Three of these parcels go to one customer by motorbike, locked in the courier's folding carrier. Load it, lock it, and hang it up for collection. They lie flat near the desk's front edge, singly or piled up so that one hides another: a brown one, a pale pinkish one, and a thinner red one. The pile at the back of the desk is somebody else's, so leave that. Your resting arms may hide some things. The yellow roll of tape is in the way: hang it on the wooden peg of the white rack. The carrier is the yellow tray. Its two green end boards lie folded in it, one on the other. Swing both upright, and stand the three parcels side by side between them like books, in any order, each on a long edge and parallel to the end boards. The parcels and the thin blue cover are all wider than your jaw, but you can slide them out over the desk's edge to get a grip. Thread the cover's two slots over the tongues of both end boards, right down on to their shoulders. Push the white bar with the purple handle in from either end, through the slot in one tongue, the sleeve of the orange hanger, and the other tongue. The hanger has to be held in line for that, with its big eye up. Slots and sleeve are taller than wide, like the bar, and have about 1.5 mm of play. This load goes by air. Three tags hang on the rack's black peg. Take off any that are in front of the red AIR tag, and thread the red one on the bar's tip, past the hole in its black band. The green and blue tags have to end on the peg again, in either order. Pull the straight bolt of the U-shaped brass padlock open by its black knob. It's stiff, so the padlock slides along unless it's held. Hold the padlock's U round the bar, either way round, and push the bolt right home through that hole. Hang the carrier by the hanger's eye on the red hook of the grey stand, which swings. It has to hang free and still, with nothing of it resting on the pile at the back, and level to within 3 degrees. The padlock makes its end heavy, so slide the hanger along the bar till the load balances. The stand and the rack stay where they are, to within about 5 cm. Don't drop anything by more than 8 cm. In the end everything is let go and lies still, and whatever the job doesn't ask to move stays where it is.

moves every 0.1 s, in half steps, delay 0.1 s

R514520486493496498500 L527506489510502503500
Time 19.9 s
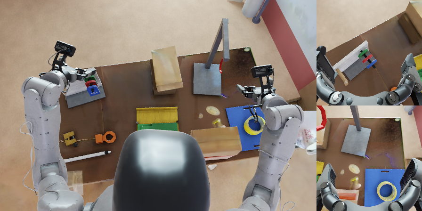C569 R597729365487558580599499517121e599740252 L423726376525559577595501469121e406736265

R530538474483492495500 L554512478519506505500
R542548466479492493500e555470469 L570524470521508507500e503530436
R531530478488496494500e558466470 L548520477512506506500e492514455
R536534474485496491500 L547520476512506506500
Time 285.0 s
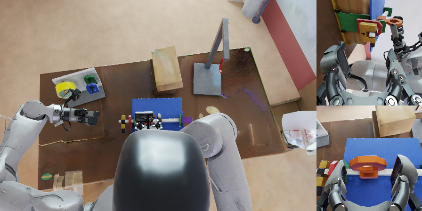C569 R492751333495540591600501505085e539662290 L438759331594534509534406500067e376706256

hold
hold
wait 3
R500500500500500500460
R500500500500500500460
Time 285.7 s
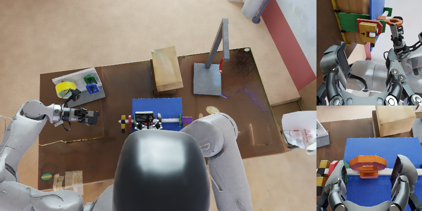C569 R492751332495540591600501505073e540662291 L438759331594534509534406500067e376706256

R500500500500500500460
R500500500500500500460
R500500500500500500460
R500500500500500500460
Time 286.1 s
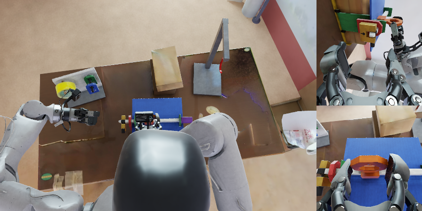C569 R492751332495540591600501505063e540662291 L438759331594534509534406500067e376706256

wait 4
R500492500
R500482500
R501472502
R501458504
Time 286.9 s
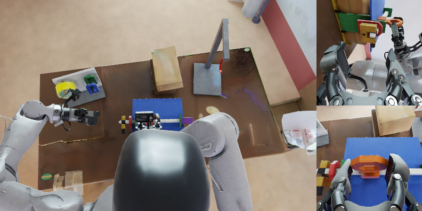C569 R493750332496542591600501504063e541661290 L438759331594534509534406500067e376706256

R500446510
R498440514507498502490
R497456512507500502490
R496472511507500502490
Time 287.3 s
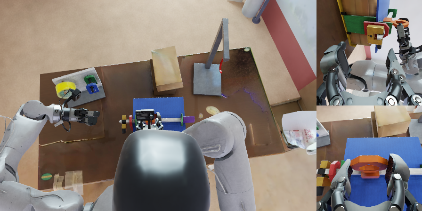C569 R494744331496543590600500505063e544656289 L438759331594534509534406500067e376706256

R495482509
R495482509506498501490
R495482509506498501490
R495480509507500502490
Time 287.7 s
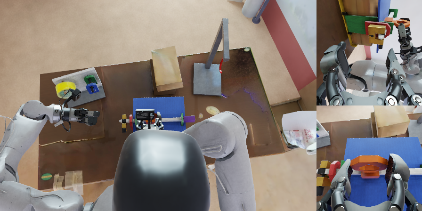C569 R494743331496543590600500505063e544655289 L438759331594534509534406500067e376706256

R493482511507500502490
R493482511507498502490
R493482511507498502490
R495484509
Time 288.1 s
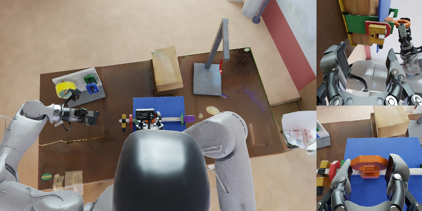C569 R494743331496543590600500505063e544655289 L438759331594534509534406500067e376706256

R496484508
R496484508
R495484509
R495482509
R495482509
R495484509
R495482509
R524478514504502502490
R553474519504502502490
R546476520507502502490
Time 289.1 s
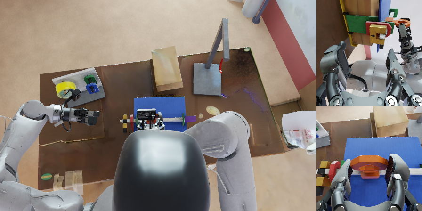C569 R497743332496543590600501505063e546654289 L438759331594533509534406500067e376706256

R548474518508502501490
R556472519507502502490e528464483
R546474520506504501490e514464482
R546472520507502499490
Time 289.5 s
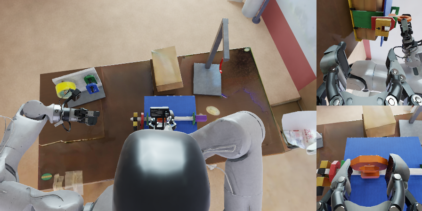C569 R508741333497543590600501502063e553649288 L438759331594533509534406500067e376706256

R555472521507502502490
R545476518506502501490
R549476520506504501490e517470479
R556472519507502502490e521464475
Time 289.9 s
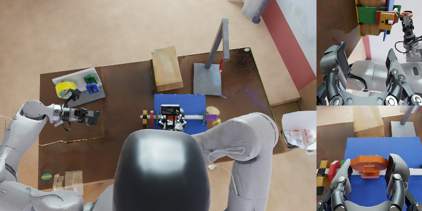C569 R517740335499544590600501501063e558645285 L438759331594533509534406500067e376706256

R546472520509502498490
R549474520507502499490
R556472522507502502490
R546474520506504501490
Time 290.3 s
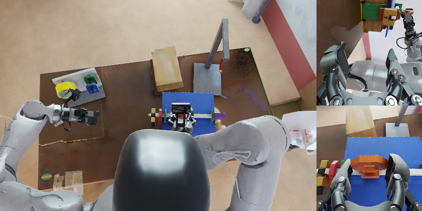C569 R527738337499543590600501500063e563641282 L438759331594533509534406500067e376706256

R549476520506504501490
R556472522507502502490
R545474518507504499490
R547474521507504499490
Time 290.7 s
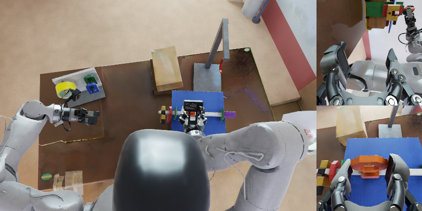C569 R538736339501543590600501498063e570638279 L438759331594533509534406500067e376706256

R554474523506500501490
R569470532506504501490
R569470535507506499490
R558470541508504501490
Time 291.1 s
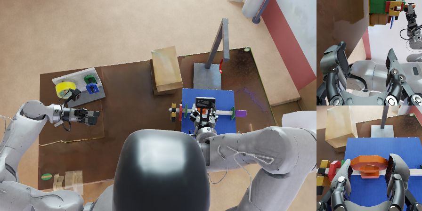C569 R549735341503544590600501496063e575635275 L438759331594533509534406500067e376706256

R553470547508502501490
R548470554507502499490
R543470558507504499490
R534470562508502501490
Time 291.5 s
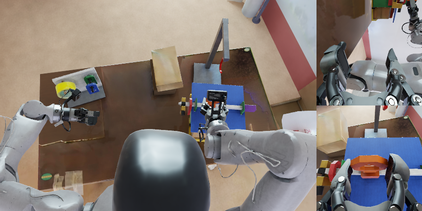C569 R559734348504544590600501495063e579634273 L438759331594533509534406500067e376706256

R528472567510502500490
R524474565509502498490
R518478558507500499490
R510478548507500499490
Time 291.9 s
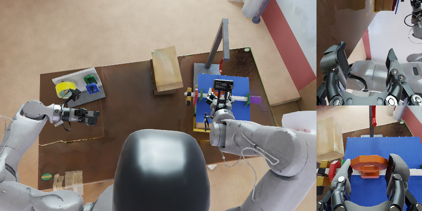C569 R565733360505543590600502494063e580635273 L438759331594533509534406500067e376706256

R508478532507500499490
R505478529507500499490
R506478531
R505478532507500499490
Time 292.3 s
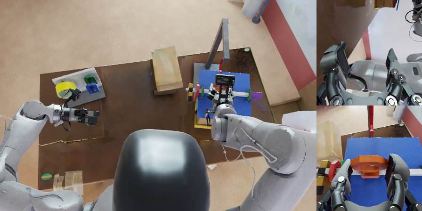C569 R566733363505543590600502493063e580636274 L438759331594533509534406500067e376706256

R505478529507498499490
R504478528506498501490
R505478526507500499490
R505476526507500499490
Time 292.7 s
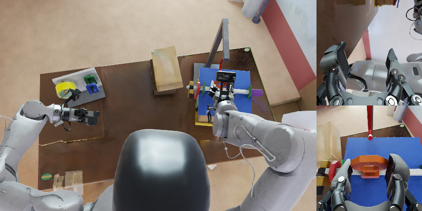C569 R567733366505543590600502494063e580637275 L438759331594533509534406500067e376706256

R503476523507500499490
R501476520507500499490
R500478516507500499490
R498478514507500499490
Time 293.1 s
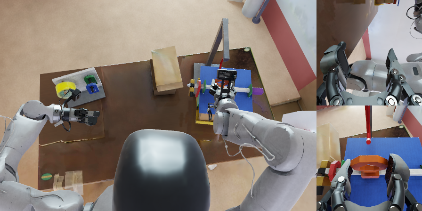C569 R568732368505543590600502493063e580637276 L438759331594533509534406500067e376706256

R498476514507500499490
R498476514507498499490
R497474515507498499490
R498476514507500499490
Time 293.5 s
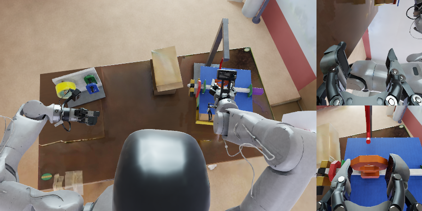C569 R568733368505543590600502493063e580637276 L438759331594533509534406500067e376706256

R501474514507500499490
R498474514507500499490
R497474515507500499490
R497474515507500499490
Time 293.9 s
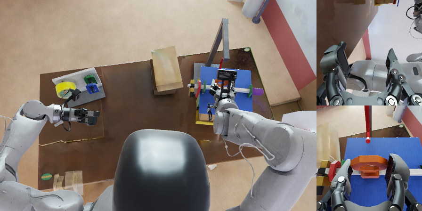C569 R568733368506544590600502493063e580637276 L438759331594533509534406500067e376706256

R497474515507498499490
R497474515507498499490
R498474514509498498490
R500472516509500498490
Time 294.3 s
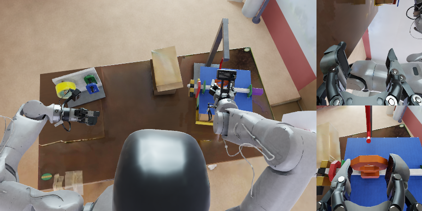C569 R567733368505544590600502493063e580637276 L438759331594533509534406500067e376706256

R500474516507500499490
R498474514507500499490
R498474514507498499490
R498474514507498499490
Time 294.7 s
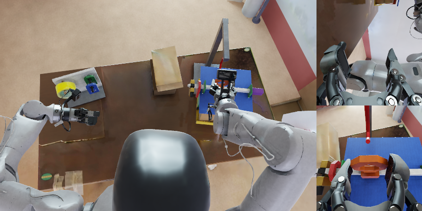C569 R568733368506544590600501493063e580637276 L438759331594533509534406500067e376706256

R498474514508500501490
R498474514507500499490
R498474514507500499490
R498476514507500499490
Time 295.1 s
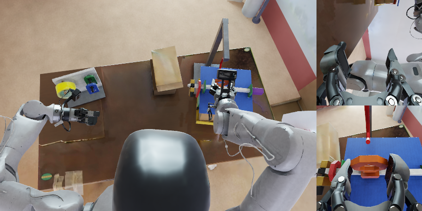C569 R568733368506544590600502493063e580637276 L438759331594533509534406500067e376706256

R497474515507500499490
R497474515507498499490
R496474514508498501490
R498474514508500501490
R501474514509500498490
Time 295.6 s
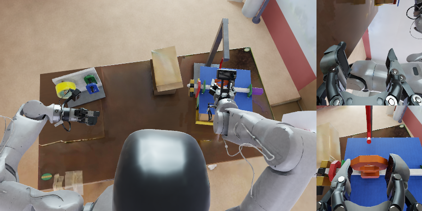C569 R567733368505544590600502493063e580637276 L438759331594533509534406500067e376706256

R498476514507500499490
R497476512507498499490
R497476512507498499490
R498476514507500499490
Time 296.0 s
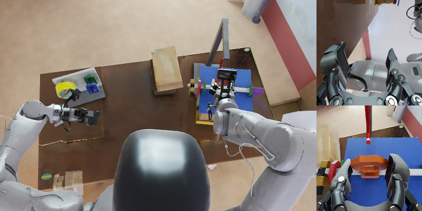C569 R568733368505543590600502493063e580637276 L438759331594533509534406500067e376706256

R500476513507500499490
R498476514507500499490
R497476512507498499490
R497476512507498499490
R498476514507500499490
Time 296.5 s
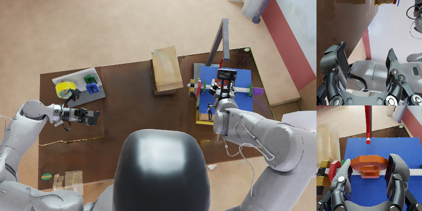C569 R568733368505543590600502493063e580637276 L438759331594533509534406500067e376706256

R500476513507500499490
R498476514507500499490
R498476514507498499490
R498476514507498499490
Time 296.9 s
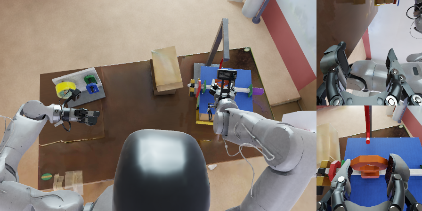C569 R568733368505543590600502493063e580637276 L438759331594533509534406500067e376706256

R498476514507500499490
R500476513507500499490
R498476514507500499490
R496476514507500499490
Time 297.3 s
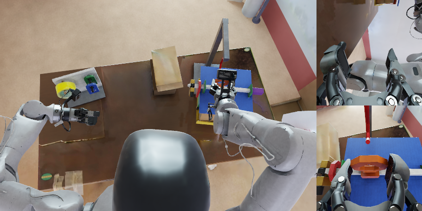C569 R568733368506543590600502493063e580637276 L438759331594533509534406500067e376706256

R498476514507500499490
R496476514507498499490
R496476514507498499490
R498476514507498499490
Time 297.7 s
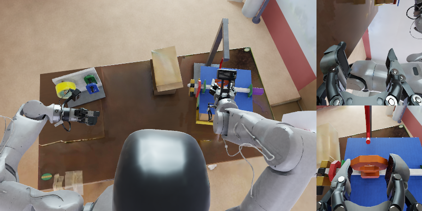C569 R568733368506543590600502493063e580637276 L438759331594533509534406500067e376706256

R498476514507500499490
R500476513507500499490
R498476514507500499490
R498476514507498499490
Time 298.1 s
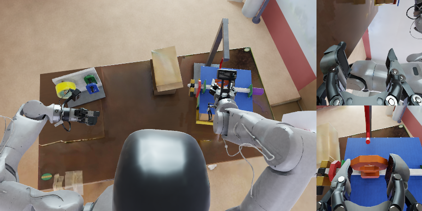C569 R568733368506543590600502493063e580637276 L438759331594533509534406500067e376706256

R498476514507498499490
R498476514507500499490
R500476513507500499490
R498476514507500499490
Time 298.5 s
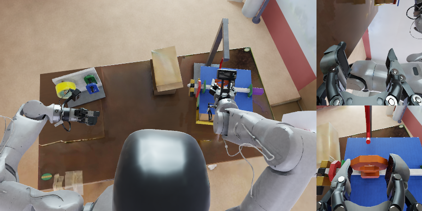C569 R568733368506543590600502493063e580637276 L438759331594533509534406500067e376706256

R498476514507498499490
R498476514507498499490
R498476514507500499490
R498476514507500499490
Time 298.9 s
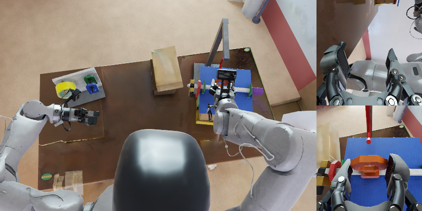C569 R568733368505543590600502493063e580637276 L438759331594533509534406500067e376706256

R498476514507500499490
R497474515507498499490
R497474515507498499490
R498474514508500501490
R498474514508500501490
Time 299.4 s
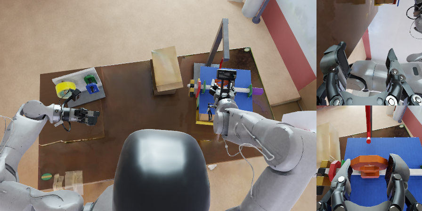C569 R568733368505544590600502493063e580637276 L438759331594533509534406500067e376706256

R498474514507500499490
R498476514507500499490
R498476514507500499490
R496474514507498499490
R496474514507498499490
R498476514507498499490
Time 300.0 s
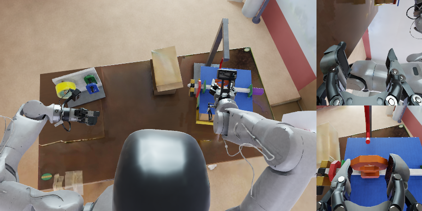C569 R568733368505544590600502493063e580637276 L438759331594533509534406500067e376706256

R498476514507500499490
R498476514507500499490
R498476514507500499490
R496476514507498499490
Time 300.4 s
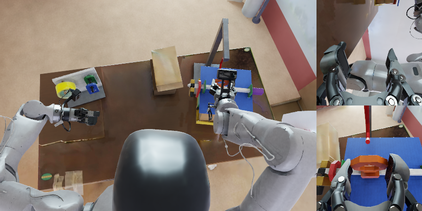C569 R568733368506544590600502493063e580637276 L438759331594533509534406500067e376706256

R496476514507498499490
R498476514507498499490
R498476514507500499490
R498476514507500499490
R498476514507500499490
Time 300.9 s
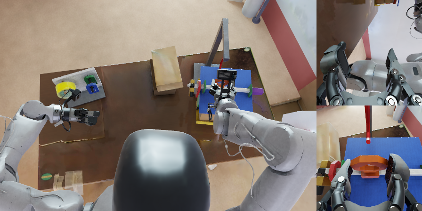C569 R568733368506544590600502493063e580637276 L438759331594533509534406500067e376706256

R497474515507498499490
R497474515507498499490
R498474514507500499490
R498474514509500498490
R498474514509500498490
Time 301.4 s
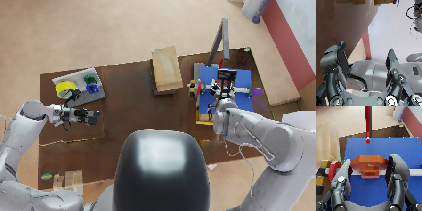C569 R568733368506544590600501493063e580637276 L438759331594533509534406500067e376706256

R496476514508498501490
R497478512507498499490
R497478512507500499490
R500476513507500499490
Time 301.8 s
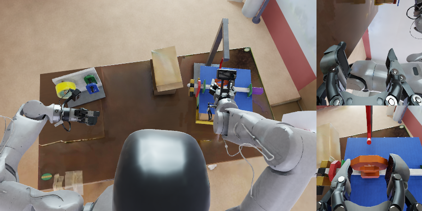C569 R568733368505543590600502493063e580637276 L438759331594533509534406500067e376706256

R497476512507498499490
R497476512507498499490
R500476513507500499490
R500476513507500499490
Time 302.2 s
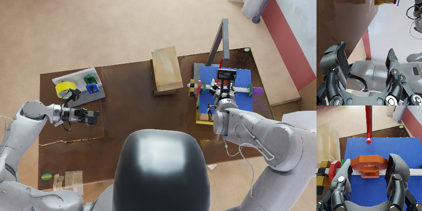C569 R568733368505543590600501493063e580637276 L438759331594533509534406500067e376706256

R500476513507500499490
R498476514507500499490
R498476514507500499490
R499480511506500501490
R497480510
R497480510
R497482510
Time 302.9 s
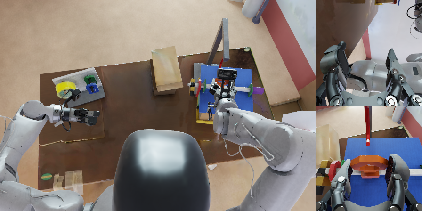C569 R568732368506542590600502493063e580637276 L438759331594533509534406500067e376706256

R497484510
R497484510
R497484510
R497484510
R496482521507498499490
R496482531509498498490
R499486537507500499490
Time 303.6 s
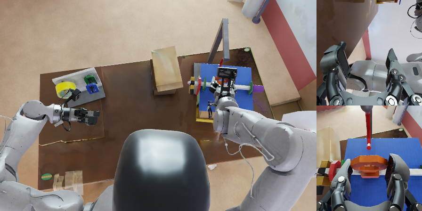C569 R568730370505540591600502493063e580637276 L438759331594533509534406500067e376706256

R499492537504500499490
R498494540
R499498544
R499500544
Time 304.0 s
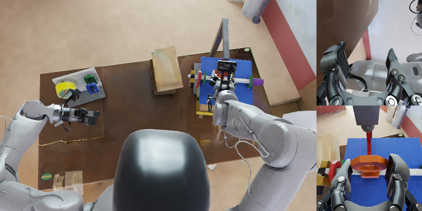C569 R568729378506539592600501493063e579640278 L438759331594533509534406500067e376706256

R499502541
R500512528
R499518518
R497514510
